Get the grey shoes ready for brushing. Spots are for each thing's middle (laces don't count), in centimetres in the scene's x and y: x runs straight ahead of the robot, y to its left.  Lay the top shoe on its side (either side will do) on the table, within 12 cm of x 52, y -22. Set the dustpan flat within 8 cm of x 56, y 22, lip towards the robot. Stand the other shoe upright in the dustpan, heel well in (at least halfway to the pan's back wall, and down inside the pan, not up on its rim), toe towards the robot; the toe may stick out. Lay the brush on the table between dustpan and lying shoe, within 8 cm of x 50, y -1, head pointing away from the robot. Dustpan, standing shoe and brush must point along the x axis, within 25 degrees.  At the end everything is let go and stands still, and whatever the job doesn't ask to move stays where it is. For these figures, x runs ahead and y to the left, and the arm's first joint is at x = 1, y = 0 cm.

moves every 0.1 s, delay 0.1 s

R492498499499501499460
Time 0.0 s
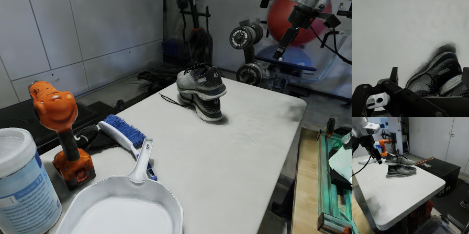C533 R591558436471596504448488415089e698483353

R483496499498503498460
R461492498496506495460
R441488496494509492462
R424488496492511489472
R415492496490512487481
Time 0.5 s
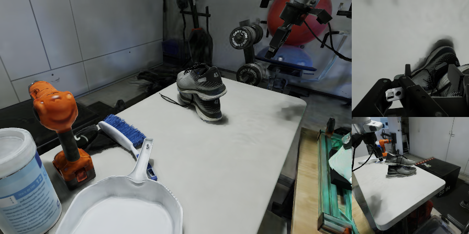C533 R582555435474597504443488419052e691479357

R411498497489513486491
R409502499489513486500
R409504499488514486500
R409504499488514486500
R411503498489514486500
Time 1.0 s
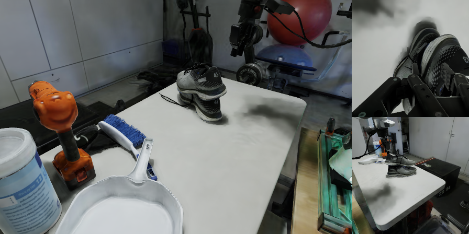C533 R552554432488599497430490429038e662469373

R413502498489513487500
R429501498491511489500
R444500499493509491500
R466498500495506494500
R482496499496504497500
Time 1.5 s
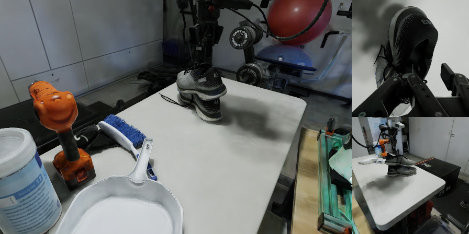C533 R525556432500599489421493439038e634472387

R493494498497503498500
R499494496498503499500
R501494495498502499500
R502496495498502499500
R501497496
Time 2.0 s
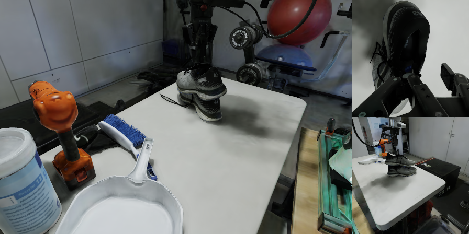C533 R522555432502599487420494441038e629474390

R501499497
hold
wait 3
R501505499
R501511498
R502523496
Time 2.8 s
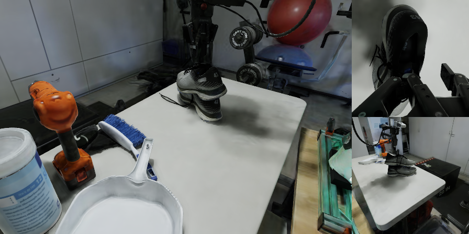C533 R522555431502599486419494442038e629474390

R503535495500501500500
R501540495
R500541495
R499536496
R499531496
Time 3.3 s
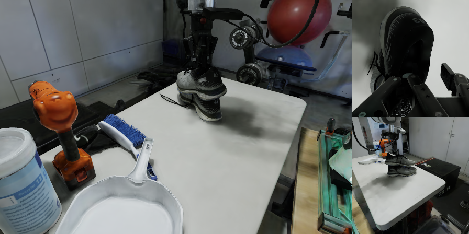C533 R524566429504599484418495443038e628474390

R499526497
R499524497
R498519498
R498516499
R498510499501500502462
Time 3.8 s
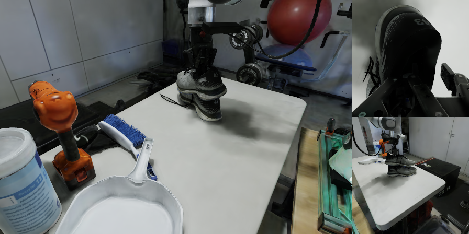C533 R524574428505599484418495443038e626475390

R498506500501500502462
R497504501502500503465
R497504501502500503475
R497503501502500503483
R499503502502500502484
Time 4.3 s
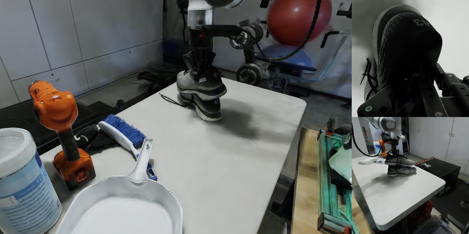C533 R523576428504599484418494443016e626475390

R501495502501500501484
R502487503
R508475507503498499490
R514463512505497498490
R534462526512492494490
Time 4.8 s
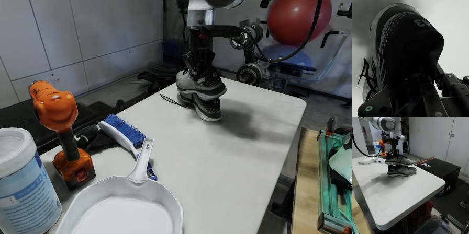C533 R523575428503599485418494443016e627475390

R552465537517488490490
R568475547522484487490
R579485551524481485490
R584494552525480484490
R584499553525479484490
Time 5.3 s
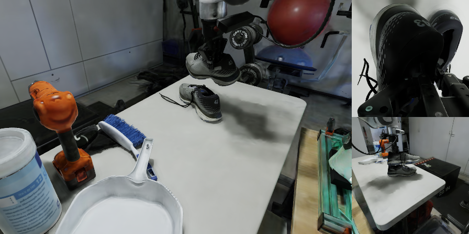C533 R541568443516598511428519433016e635471386

R580509552525478485490
R577516551526478486490
R575522550526478486490
R573525549526479486490
R571526548526480487490
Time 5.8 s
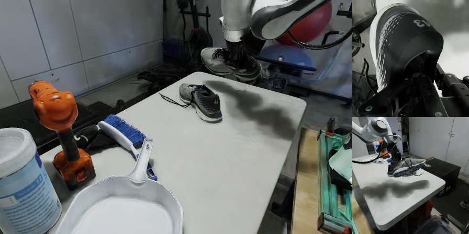C533 R569577463528584547454555430016e646469382

R568526548527480487490
R558528542527480487490
R548530538527481487490
R530531529524483489490
R515532525521486491490
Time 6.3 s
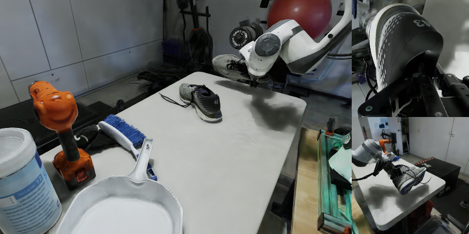C533 R594593477524558578484581444016e647469384

R504523522517491494490
R496515522513495496490
R491503521511497498490
R487497519508498499490
R485493518507498499490
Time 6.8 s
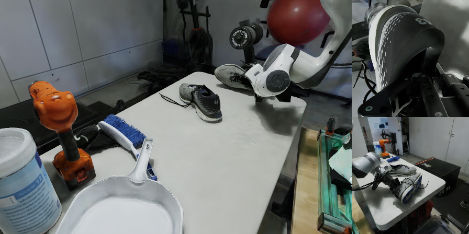C533 R600606478520548585494588452016e637472392

R485491518506498499490
R485489518506498499515
R485488518506498499515
R485488518506498499515
R486488518506498499507
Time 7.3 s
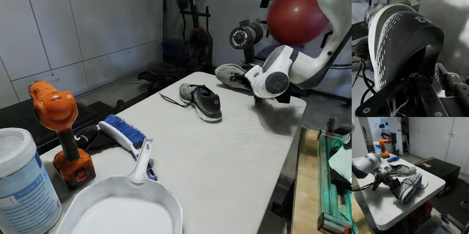C533 R600607479520547586494588453027e636472393

R490491514505498499500
R495495509504499499500
R499498503
hold
hold
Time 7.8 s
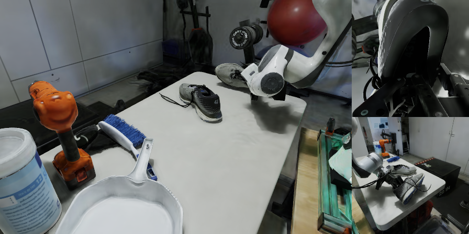C533 R596604483519542589496590457030e634473394

hold
R502499499
R502499499
R502499499
R502499499
R502499499
R502499499
R502499499
R502499499
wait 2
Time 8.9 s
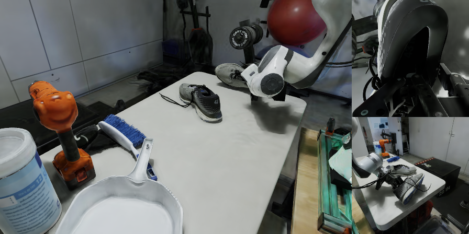C533 R596604483519542589496591458030e633473394

hold
hold
hold
hold
hold
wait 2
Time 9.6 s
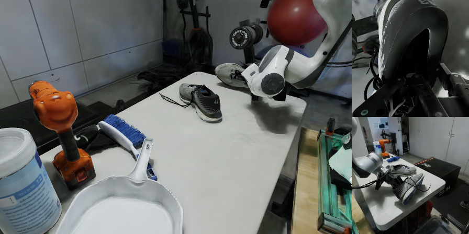C533 R597604483519542589496591458030e634473393

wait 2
R499500497
R498500493
R496498482
R494495472
R492483461498504503500
R491471455496508505500
R485453451494513508500
R480439448492516510500
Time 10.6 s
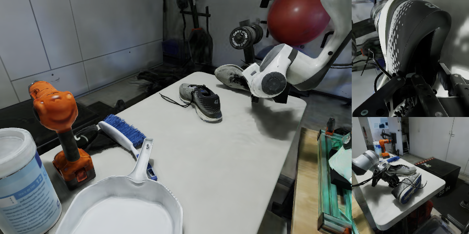C533 R594601472521545587489589456030e638471388

R469433447491517512526
R460433446490517514526
R452443445488517514523
R447453444487518514514
R440471441486519513505
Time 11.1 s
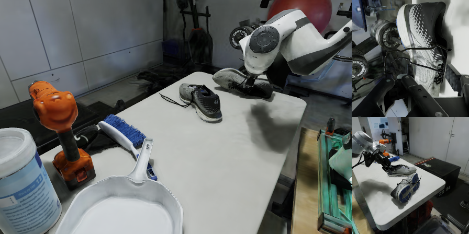C533 R582577453530558576462580454053e653468374

R435486439486519512500
R430498436486519512500
R426507435486521513500
R424512433486522513500
R422513432486522513500
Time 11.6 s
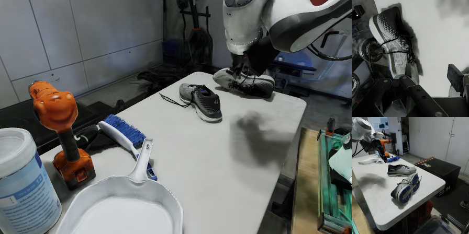C533 R561568431532574559436563456056e648468374

R422513432485522513500
R422513431485522513500
R423515430485522512500
R423517430485522512500
R423522429485522512500
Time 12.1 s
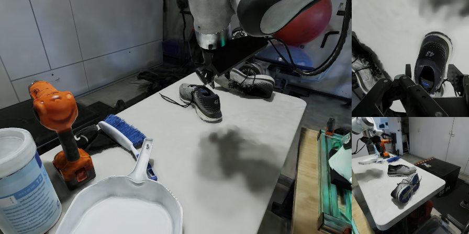C533 R536570407528587540415542467056e632472378

R424525429485522512500
R423526429485522513500
R421527428485522514500
R420528428485522515500
R420528428485522515500
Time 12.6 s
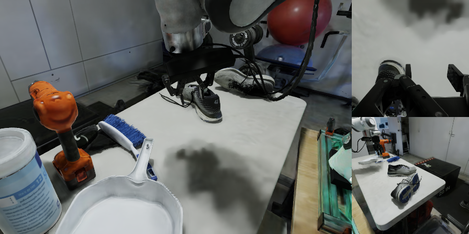C533 R513575383519596521403522486056e616479379

R423527430485522514500
R425526432485521514500
R437523444487517511500
R449520456489513508500
R465516471491509505500
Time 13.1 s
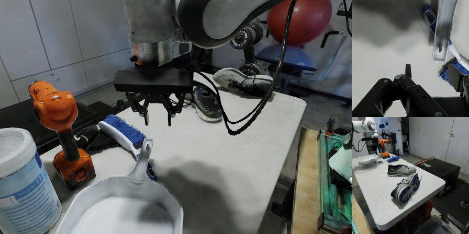C533 R490581362504600506400504507056e604487378

R476512482493506503500
R484510488494504502500
R488509490495503501500
R489509490495502501500
R490510490495502501500
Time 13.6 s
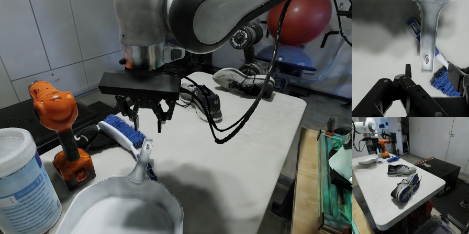C533 R485582358501600503401501512056e601490377

R491509492496502500500
R494507495
R496504497
R498501499
hold
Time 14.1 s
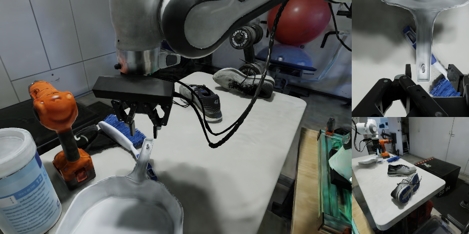C533 R483585356501600499401501514056e598493377

R501498501
R502498501
R503499501
R503499501
R503499501
R503499501
R503499501
R503499501
R503499500
R503499500
R503499500
R503499501
R503499501
R503500501
R503500501
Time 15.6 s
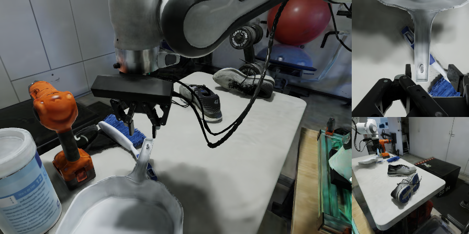C533 R482584356501600499401501514056e598493377

hold
hold
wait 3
R500506499
R500512498
R500526496
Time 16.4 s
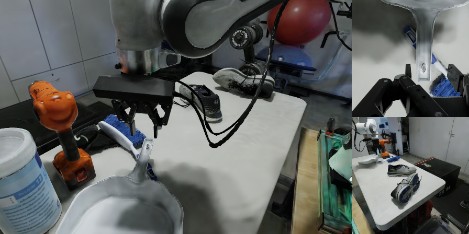C533 R484585356501600500401501514056e598493377

R498538493
R495545492500499502500
R493547492
R491542494
R490536497
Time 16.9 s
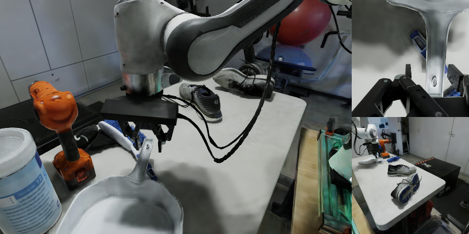C533 R486597354503600499401503514056e597494377

R489526498501499503500
R489519499501499503500
R489512499501499503460
R489508499501499503460
R489506499501499503460
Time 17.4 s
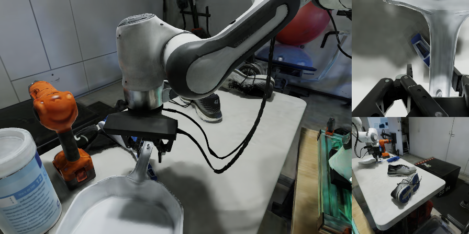C533 R486604354504600499401504514048e595496377

R489506498501499503460
R489506498501499503467
R489506498501499503470
R489501498501499503470
R491495499501500502470
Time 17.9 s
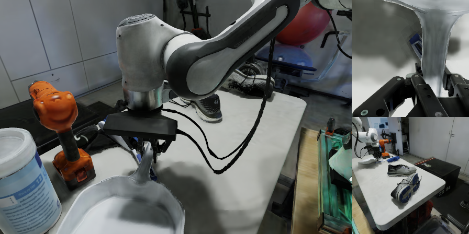C533 R486604354503600499401503513030e595496377

R493482501501499502490
R494470503500497501490
R496463514500488501490
R501458525500480500490
R506464541500470498490
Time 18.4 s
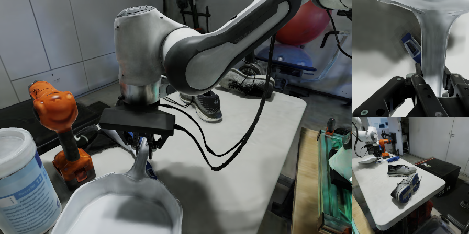C533 R482599355499600500400499508030e595496377

R510472552500464498490
R511481557500460497490
R513488558500458497490
R515492557500457497490
R517493555500456497490
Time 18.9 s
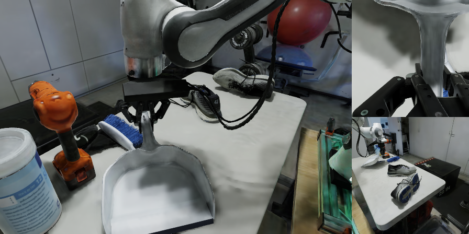C533 R482593374499600501406499466030e598493383

R517493554500456497490
R516493554500456498490
R514499547500459498490
R513506541499463498490
R511515526499472499490
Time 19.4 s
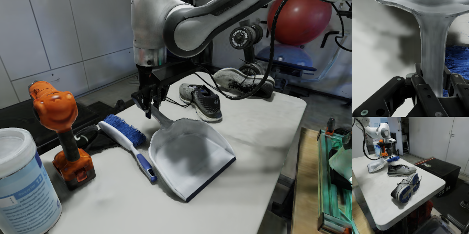C533 R485594396500600501434501425030e600493391

R507523514499480499490
R504526504499487500490
R503526500500491500490
R502519500500493500490
R502513501500495500490
